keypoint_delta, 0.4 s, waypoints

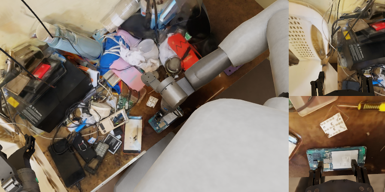R 81 906 220, 0 100 0, 78 0 62, 61. L -372 705 73, -53 60 60, 75 1 66, 72. Camera 940, 0 95 31, 100 0 0

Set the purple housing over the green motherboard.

R627499598497499499504499504
